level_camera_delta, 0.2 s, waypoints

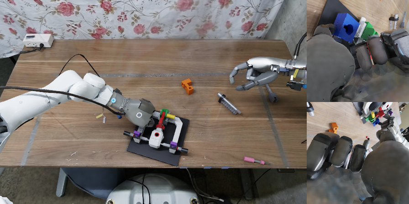R 280 604 464, -66 68 -32, 23 -23 -95, 24, tips -50 -136 238, -48 -169 237, -18 -133 140, 0 -134 138, 15 -145 126. L -36 799 451, 21 78 58, 96 -5 -28, 34, tips -63 142 220, -64 187 220, -27 150 121, -12 153 121, 8 162 108. Camera 866, 0 84 55, 100 0 0

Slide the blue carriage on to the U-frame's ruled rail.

R500500500500500500503t500499500i500500500l500500500 L498503492500500500466i500499500m500500500r500500500
